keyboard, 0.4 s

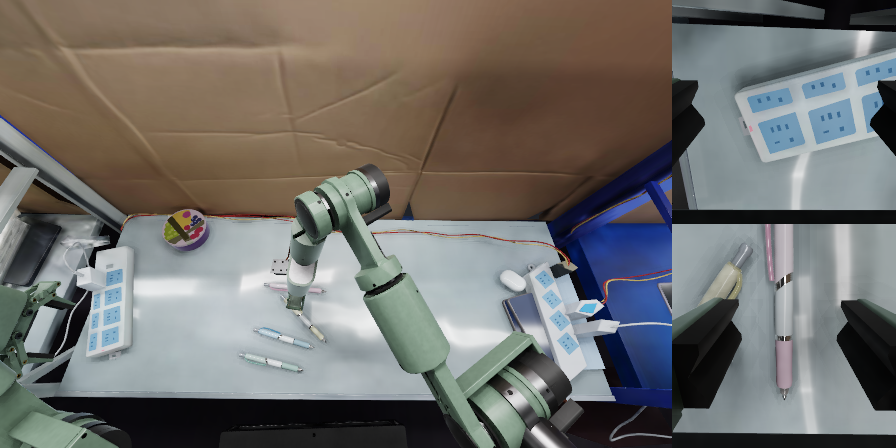R -66 612 178, -14 99 5, 12 -3 99, 49. L -494 567 72, 0 100 1, -3 -1 100, 75. Camera 654, 2 88 47, 100 -2 0

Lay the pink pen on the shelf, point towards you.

R> d1 f3 s1 x29
